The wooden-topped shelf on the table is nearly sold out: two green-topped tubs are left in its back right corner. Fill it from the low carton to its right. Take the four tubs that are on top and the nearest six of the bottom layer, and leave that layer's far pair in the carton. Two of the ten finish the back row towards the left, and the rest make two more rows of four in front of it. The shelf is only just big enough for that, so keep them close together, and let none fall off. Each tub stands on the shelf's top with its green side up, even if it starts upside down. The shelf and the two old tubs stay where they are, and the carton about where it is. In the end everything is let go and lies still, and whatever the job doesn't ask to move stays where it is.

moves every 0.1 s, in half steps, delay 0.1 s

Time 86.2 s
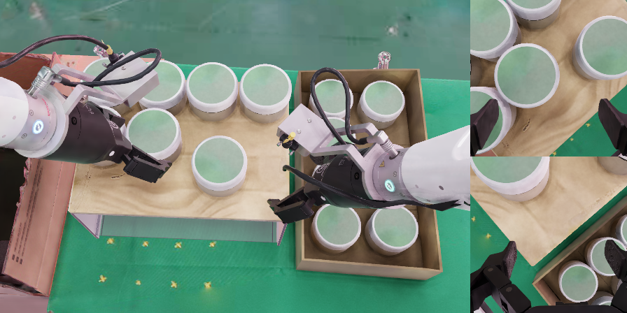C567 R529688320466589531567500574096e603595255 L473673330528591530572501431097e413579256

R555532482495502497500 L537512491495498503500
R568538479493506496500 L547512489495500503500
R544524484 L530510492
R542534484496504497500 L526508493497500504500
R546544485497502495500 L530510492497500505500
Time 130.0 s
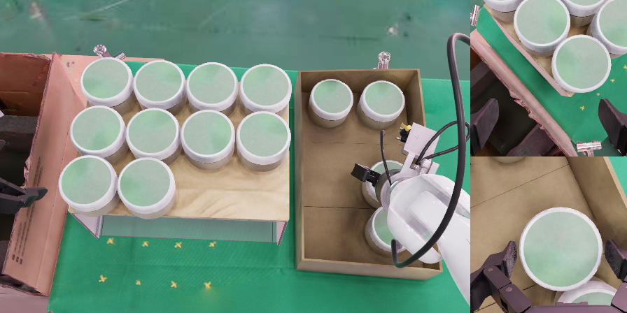C567 R580731335521589541591498458096e590626251 L431669319532589532570501429097e392580234

hold
hold
R500500502502500500474
R500500500500500498474
R502500500500500498482
R502500498500500500488
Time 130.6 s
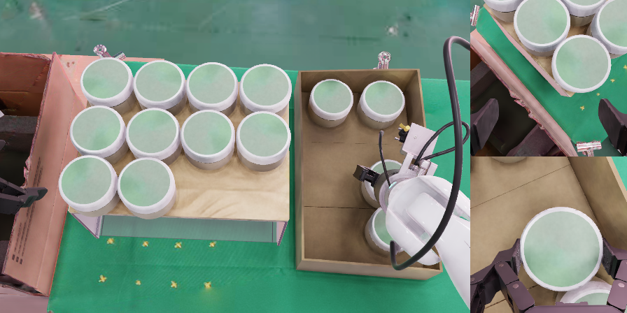C567 R580731335521589541591498458083e590626251 L431669319532589532570501429097e392580234

R502500500500500500488
R502500500500502500488
R500476500
R502450500
R501420506
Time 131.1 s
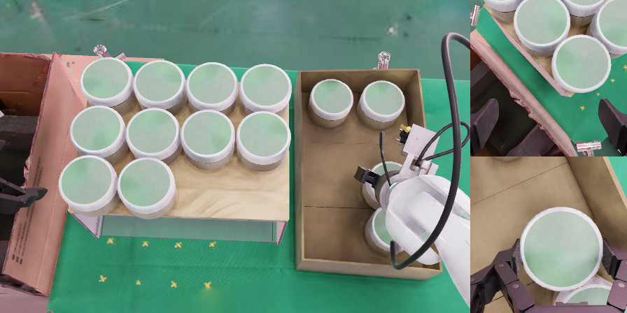C567 R580729334521589540591497458083e591625252 L431669319532589532570501429097e392580234

R498406508502498500490
R488400498496484501490
R482396488489474502490
R468400477487472503490
R455408469487470503490
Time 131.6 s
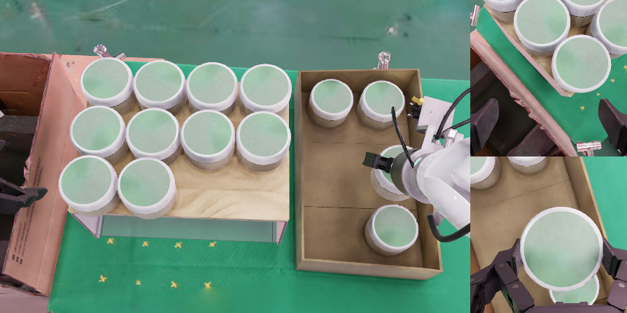C567 R577705332516591538596495471083e596612255 L431669319532589532570501429097e392580234

R441422457487470505490e514422513
R438428455489470506490e510420512
R435436450487470503490
R435440448487470502490
R438446455489472502490
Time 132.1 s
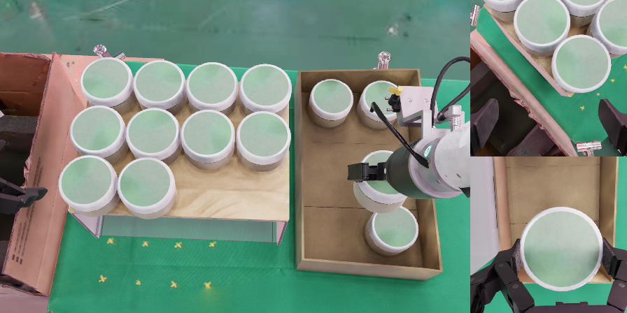C567 R563687320504596529600496499083e598594258 L431669319532589532570501429097e392580234

R443448460491476504490e486434507
R466468479495488503490e493452503
R486488497
hold
hold
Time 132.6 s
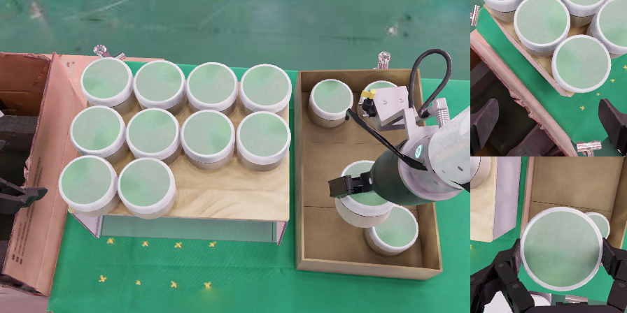C567 R555679313499597524599498512083e595585260 L431669319532589532570501429097e392580234

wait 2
R468498498500488502490
R438498494502476502490
R442498494502478502490
R442496494502478502490e489474502
R434498493501476504490e489468504
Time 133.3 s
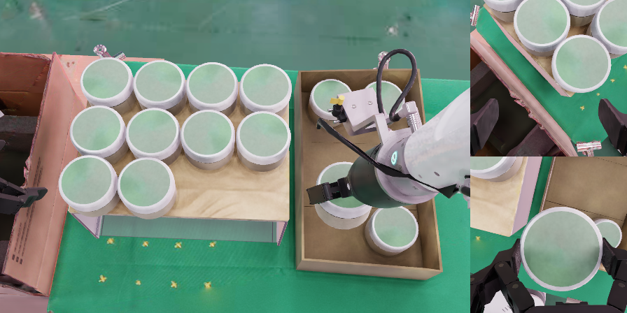C567 R546679312495597524597499526083e592585261 L431669319532589532570501429097e392580234

R434496493503476505490
R436496493503476505490
R430496492503474505490
R435498491503478505490e483478505
R435498491505476505490e485476503
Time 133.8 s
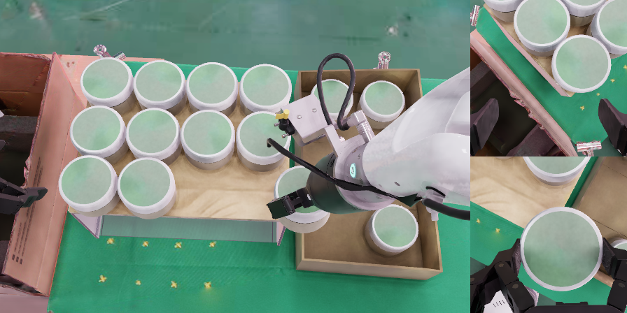C567 R529678311486596524589501546083e588582263 L431669319532589532570501429097e392580234

R432496492505474505490
R434496493505476505490
R434496495505478505490
R427498495507474506490
R433498497507478506490
